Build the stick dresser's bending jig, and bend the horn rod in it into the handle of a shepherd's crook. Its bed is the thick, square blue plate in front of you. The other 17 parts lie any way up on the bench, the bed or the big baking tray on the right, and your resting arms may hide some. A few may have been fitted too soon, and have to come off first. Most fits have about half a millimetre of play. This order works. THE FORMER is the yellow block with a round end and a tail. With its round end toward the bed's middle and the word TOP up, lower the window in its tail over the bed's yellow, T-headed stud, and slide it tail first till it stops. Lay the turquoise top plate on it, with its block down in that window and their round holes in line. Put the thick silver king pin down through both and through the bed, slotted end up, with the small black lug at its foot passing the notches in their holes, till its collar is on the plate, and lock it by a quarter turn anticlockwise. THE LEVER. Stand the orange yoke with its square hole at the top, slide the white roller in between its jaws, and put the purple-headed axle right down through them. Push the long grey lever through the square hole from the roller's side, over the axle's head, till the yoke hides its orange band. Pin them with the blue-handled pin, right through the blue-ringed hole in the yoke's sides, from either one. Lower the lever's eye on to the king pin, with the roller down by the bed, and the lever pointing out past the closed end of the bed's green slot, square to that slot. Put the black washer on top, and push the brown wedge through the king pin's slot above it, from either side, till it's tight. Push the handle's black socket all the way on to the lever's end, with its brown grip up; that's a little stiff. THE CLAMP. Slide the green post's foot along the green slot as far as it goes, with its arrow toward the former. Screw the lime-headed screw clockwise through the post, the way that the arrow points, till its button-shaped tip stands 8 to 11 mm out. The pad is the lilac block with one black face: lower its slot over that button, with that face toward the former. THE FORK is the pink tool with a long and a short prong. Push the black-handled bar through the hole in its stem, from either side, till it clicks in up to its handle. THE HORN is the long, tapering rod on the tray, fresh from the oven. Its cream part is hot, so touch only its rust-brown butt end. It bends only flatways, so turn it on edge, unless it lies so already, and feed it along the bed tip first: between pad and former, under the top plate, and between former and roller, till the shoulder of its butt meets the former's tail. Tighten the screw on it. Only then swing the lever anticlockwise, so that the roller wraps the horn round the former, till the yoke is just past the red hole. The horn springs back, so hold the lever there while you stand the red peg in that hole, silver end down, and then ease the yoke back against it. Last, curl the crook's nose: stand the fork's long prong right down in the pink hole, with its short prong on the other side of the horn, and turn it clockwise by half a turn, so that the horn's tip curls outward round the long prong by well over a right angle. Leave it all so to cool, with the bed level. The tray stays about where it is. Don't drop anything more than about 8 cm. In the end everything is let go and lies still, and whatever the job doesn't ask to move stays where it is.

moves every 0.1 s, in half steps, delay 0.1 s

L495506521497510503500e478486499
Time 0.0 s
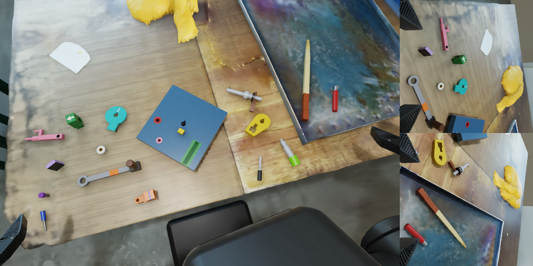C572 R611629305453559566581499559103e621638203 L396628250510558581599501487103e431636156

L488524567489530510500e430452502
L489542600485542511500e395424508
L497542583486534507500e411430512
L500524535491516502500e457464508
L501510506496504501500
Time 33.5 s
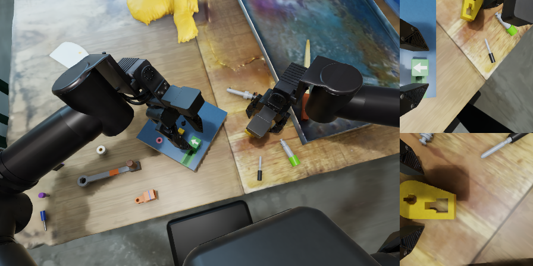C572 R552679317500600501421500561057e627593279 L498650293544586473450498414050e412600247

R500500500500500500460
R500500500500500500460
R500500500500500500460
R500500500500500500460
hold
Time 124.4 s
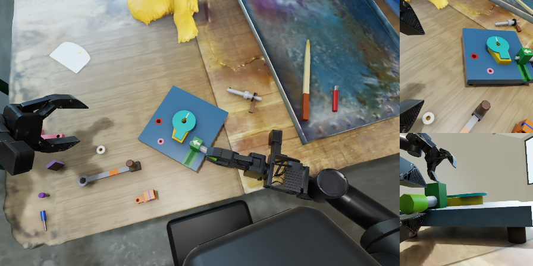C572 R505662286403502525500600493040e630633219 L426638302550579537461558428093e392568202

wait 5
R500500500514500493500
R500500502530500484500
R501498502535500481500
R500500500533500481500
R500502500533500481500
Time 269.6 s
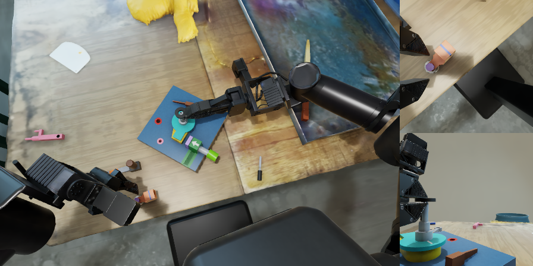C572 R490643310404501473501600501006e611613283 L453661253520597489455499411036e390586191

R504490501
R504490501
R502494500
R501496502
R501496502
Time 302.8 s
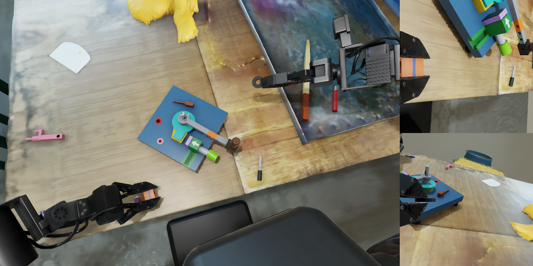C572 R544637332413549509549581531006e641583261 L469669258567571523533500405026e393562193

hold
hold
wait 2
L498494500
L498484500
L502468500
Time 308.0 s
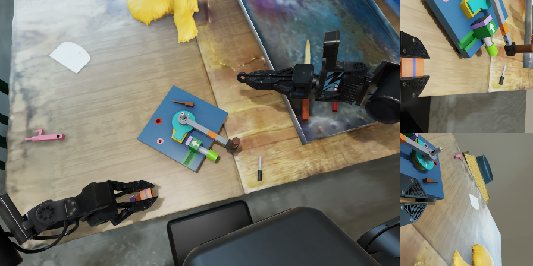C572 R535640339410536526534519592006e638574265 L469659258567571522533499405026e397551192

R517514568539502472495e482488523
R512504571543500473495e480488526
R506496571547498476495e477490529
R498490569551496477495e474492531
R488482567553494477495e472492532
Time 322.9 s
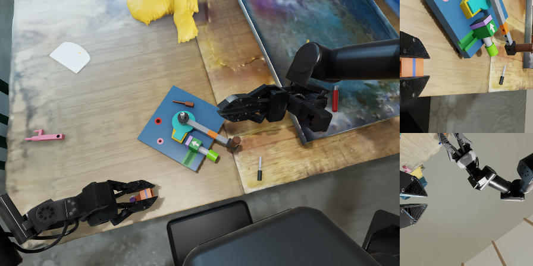C572 R513617303404478481503426567011e601572295 L469659258567571522533499405026e397551192

R511494498492502498500e505490495
R504500499
R502504499
R500504500
hold
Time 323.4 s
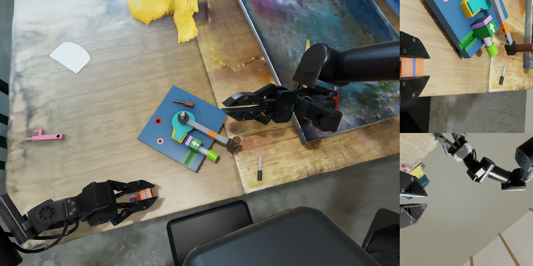C572 R514616302404478482503428570011e603569294 L469659258567571522533499405026e397551192

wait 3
R503504497498502500500e502498499
R507510489488506497500e507496496
R511516478474512496500e514494493
R517524469463518493500e519492490
R525530465455524490500e523488489
R531536466448530486500e526486486
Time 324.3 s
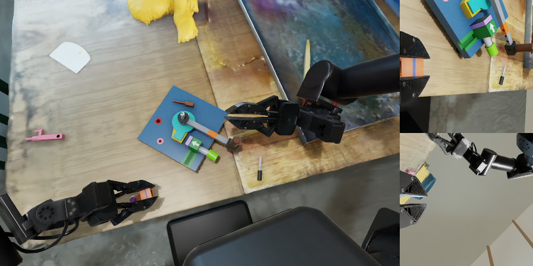C572 R517621298402480500511447584011e605568292 L469659258567571522533499405026e397551192

R536540469444536485500e526486484
R540544470444540483500e526486484
R542546471445540481500e526486484
R541544473449538482500e524486483
R536538476457532484500e520488484
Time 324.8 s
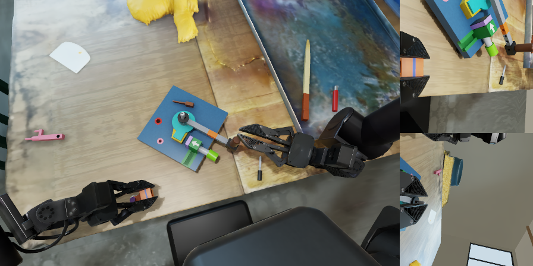C572 R527632292408504538537487592011e611565289 L469659258567571522533499405026e397551192

R529528480466524486500e515490487
R519516488479516491500e510492492
R508504494493508496500e505498497
hold
hold
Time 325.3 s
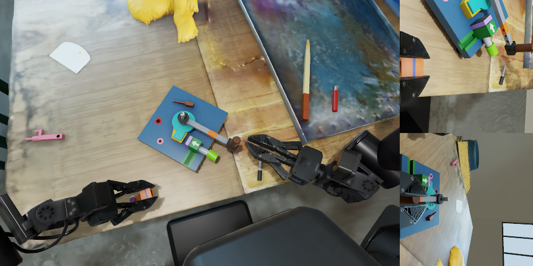C572 R531636289414517547548498588011e615566287 L469659258567571522533499405026e397551192

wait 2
R512520494500500502500e513526499
R537570482e542578489
R565614468e561614475
R565604466e552596469
R535556481e527546482
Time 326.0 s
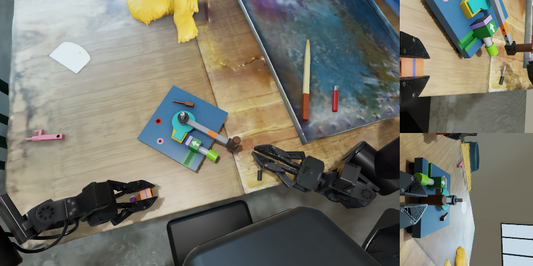C572 R540652283413516547547498588011e621577284 L469659258567571522533499405026e397551192

R509516496
hold
hold
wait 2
R478506515500500498500e480500516
R436516538e447510541
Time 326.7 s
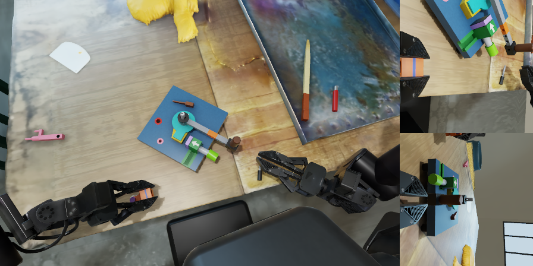C572 R540655284414518548549499587011e622583284 L469659258567571522533499405026e397551192

R420516537500498498500e436516545
R450508511e464510524
R484502496
hold
hold
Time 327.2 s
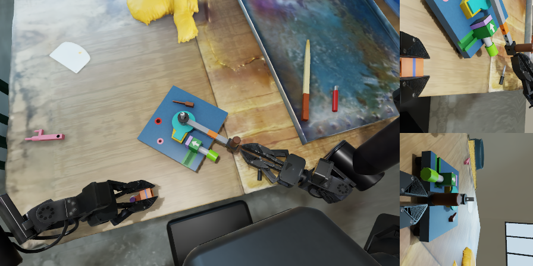C572 R530657289414518547548498588011e615585289 L469659258567571522533499405026e397551192

hold
R493502503500500500540
R488502506500500500540
R484502509500500500532
R484504509500500500514
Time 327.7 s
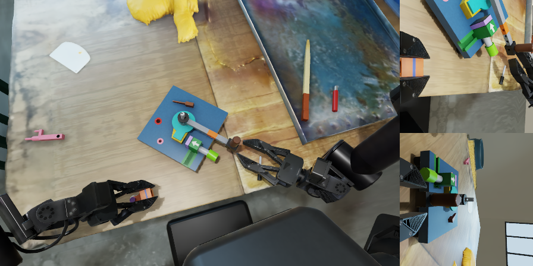C572 R528657290414518548548498588048e613585290 L469659258567571522533499405026e397551192

R484504507500500500505
R486504507
R493502504
R493504504
R490504506
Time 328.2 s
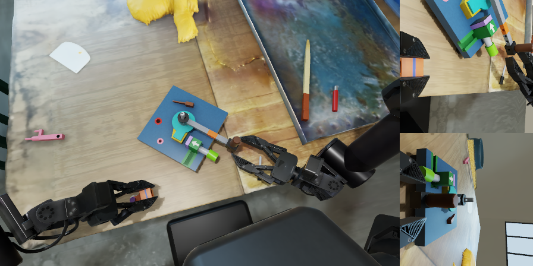C572 R526658291414518548548499588052e611586291 L469659258567571522533499405026e397551192

R490504506
R492502506
R492504506
R490502506
R493502504
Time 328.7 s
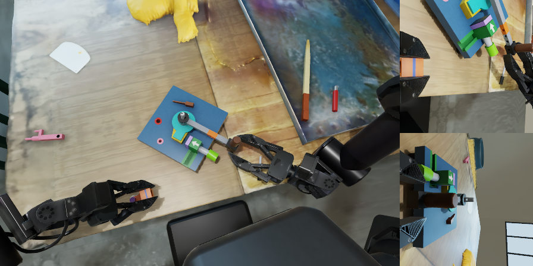C572 R523658292414518548548498588052e609586292 L469659258567571522533499405026e397551192

R495502503
R495502503
R495502505
R495502505
R495502503
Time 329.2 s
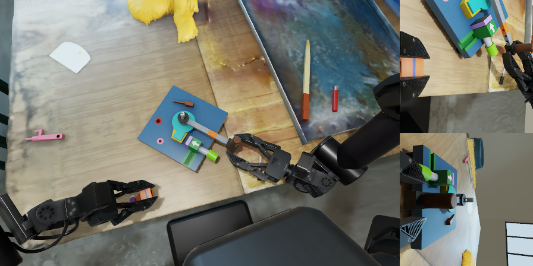C572 R522658293414518548548498588052e608586292 L469659258567571522533499405026e397551192

R495502503
R497502503
R497502503
R497502503
R497502503
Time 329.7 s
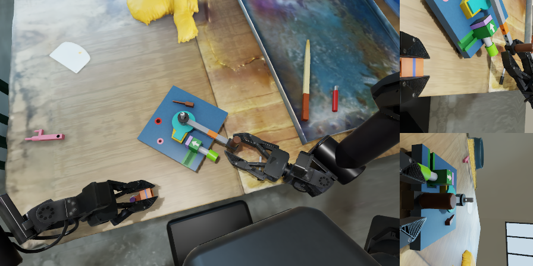C572 R521659293414518547548498588052e607587293 L469659258567571522533499405026e397551192

R497502503
R495502503
R495502505
R495502505
R497502503
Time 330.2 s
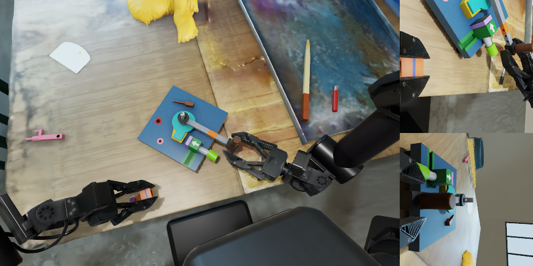C572 R520659294414518548548498588052e607587293 L469659258567571522533499405026e397551192

hold
hold
hold
R502500500498500500460
R502500500498500500460
R502500500500500500460
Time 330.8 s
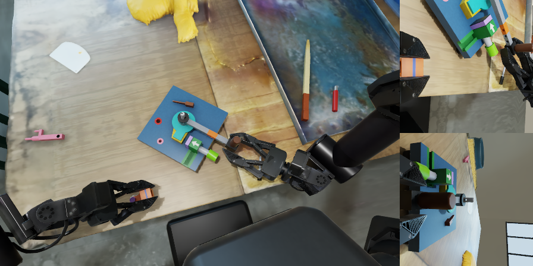C572 R520659294414518547548499588026e606587293 L469659258567571522533499405026e397551192

R500500500500500500475
R500500500500500500475
R500500500500500500475
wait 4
R505500497
R510500494
R514502493
